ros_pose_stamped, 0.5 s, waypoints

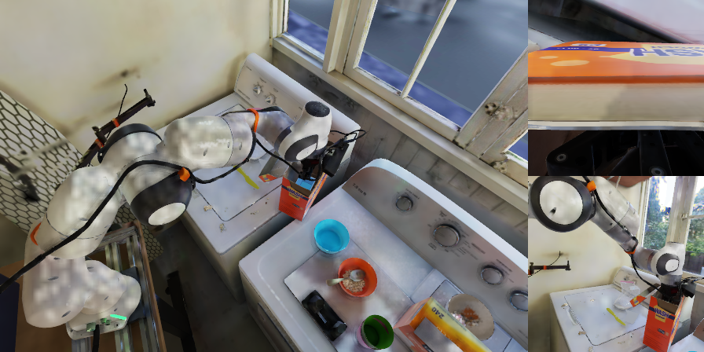R 740 107 91, 8 3 -100, -81 -59 -8, 2. Camera 350 -367 923, 24 53 -81, 91 -41 0
pose: {position: {x: 0.7404, y: 0.1073, z: 0.0906}, orientation: {x: -0.890, y: 0.454, z: -0.028, w: 0.032}}
gripper: {position: 0.0021}

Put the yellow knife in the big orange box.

pose: {position: {x: 0.7490, y: 0.1096, z: 0.0864}, orientation: {x: -0.890, y: 0.454, z: -0.033, w: 0.038}}
gripper: {position: 0.0129}
